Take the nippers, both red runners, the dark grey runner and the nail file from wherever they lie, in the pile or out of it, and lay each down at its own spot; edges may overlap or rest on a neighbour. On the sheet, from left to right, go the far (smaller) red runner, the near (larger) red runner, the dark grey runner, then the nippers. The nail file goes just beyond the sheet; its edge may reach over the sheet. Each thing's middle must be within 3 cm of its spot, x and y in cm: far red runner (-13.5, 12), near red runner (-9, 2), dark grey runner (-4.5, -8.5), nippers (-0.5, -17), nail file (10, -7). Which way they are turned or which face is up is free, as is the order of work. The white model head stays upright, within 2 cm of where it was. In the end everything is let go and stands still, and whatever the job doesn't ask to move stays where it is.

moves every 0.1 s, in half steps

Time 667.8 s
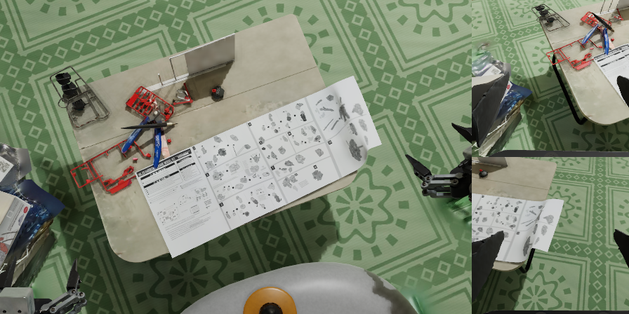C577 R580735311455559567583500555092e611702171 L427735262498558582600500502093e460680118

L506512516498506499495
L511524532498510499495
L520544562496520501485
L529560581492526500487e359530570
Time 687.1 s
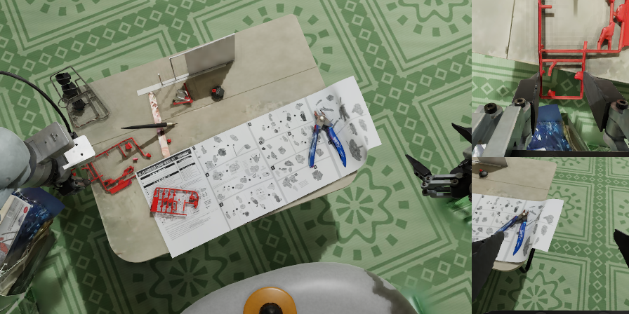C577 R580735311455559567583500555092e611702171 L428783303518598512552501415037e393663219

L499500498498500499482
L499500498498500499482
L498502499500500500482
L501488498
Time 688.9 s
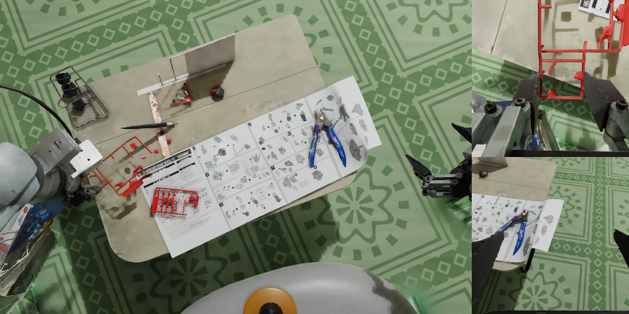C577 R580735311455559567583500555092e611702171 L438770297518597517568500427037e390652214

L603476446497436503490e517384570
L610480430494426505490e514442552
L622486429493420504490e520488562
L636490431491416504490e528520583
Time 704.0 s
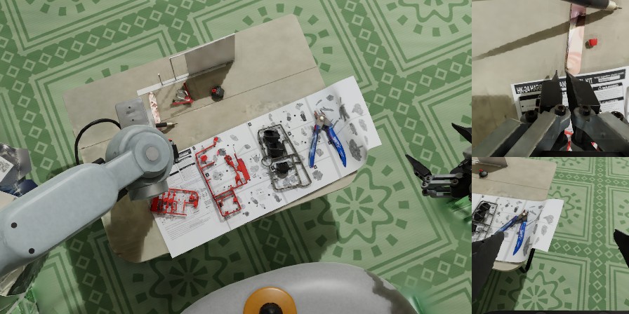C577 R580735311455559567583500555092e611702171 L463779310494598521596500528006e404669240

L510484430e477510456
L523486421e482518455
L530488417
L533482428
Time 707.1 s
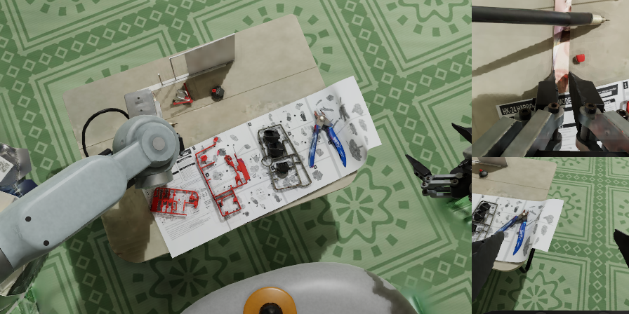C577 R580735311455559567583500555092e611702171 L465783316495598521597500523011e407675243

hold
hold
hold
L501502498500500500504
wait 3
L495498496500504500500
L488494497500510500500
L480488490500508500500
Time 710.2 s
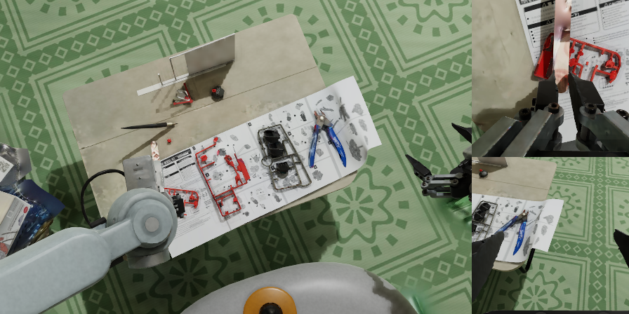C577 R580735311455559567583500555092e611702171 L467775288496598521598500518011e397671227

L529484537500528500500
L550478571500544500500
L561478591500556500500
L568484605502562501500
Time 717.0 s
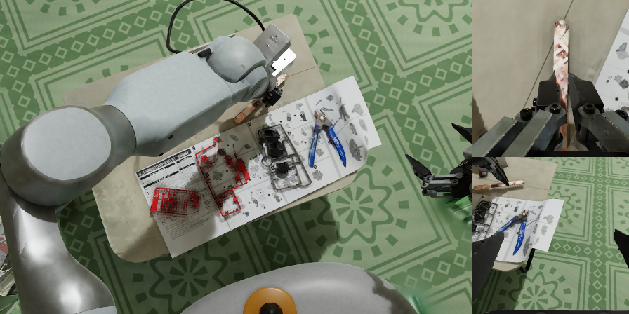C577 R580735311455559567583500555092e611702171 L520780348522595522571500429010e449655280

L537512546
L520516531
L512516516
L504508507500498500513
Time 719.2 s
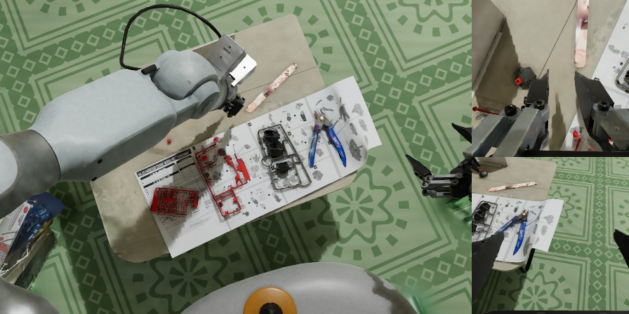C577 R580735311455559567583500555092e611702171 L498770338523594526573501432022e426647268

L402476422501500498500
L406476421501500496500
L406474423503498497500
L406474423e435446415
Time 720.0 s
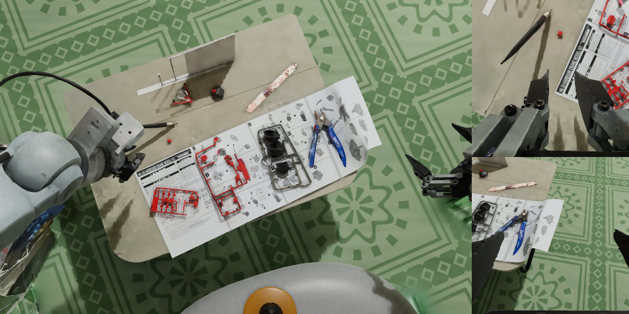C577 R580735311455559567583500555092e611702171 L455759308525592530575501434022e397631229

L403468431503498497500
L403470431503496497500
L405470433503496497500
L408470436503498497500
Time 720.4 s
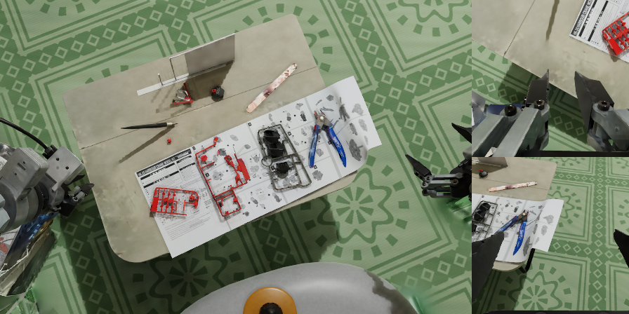C577 R580735311455559567583500555092e611702171 L437754295526591531576501435022e390630205

L426476452503498497500
L442482464
L470488483
L490496499
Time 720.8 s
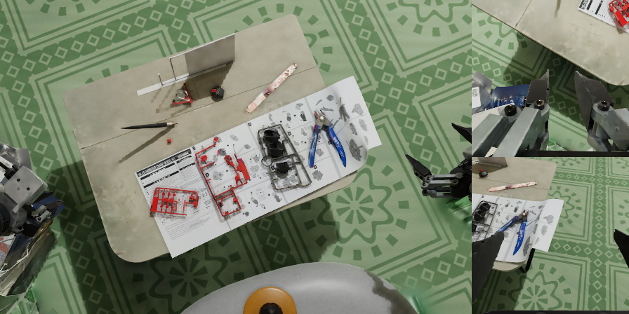C577 R580735311455559567583500555092e611702171 L425751287527590533577500436022e390634187

hold
hold
hold
hold
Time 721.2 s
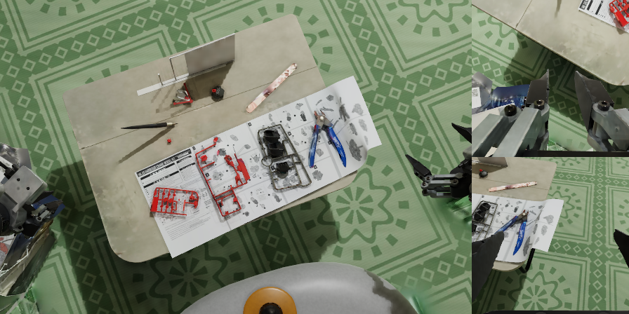C577 R580735311455559567583500555092e611702171 L425751287527590533577500436022e390634187

hold
hold
hold
hold
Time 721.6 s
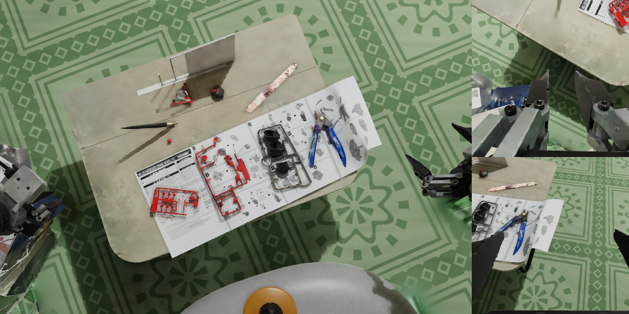C577 R580735311455559567583500555092e611702171 L425751287527590533576500436022e390633188

hold
hold
hold
hold
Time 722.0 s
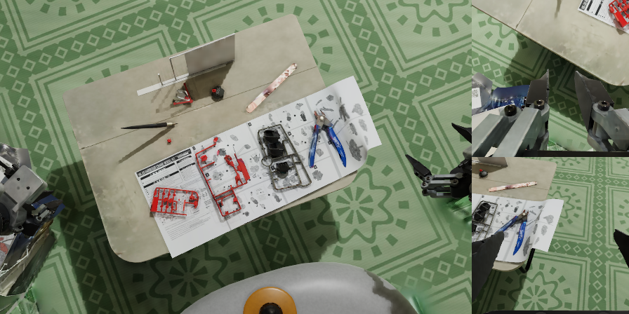C577 R580735311455559567583500555092e611702171 L425750287527590533576500436022e390633188

done
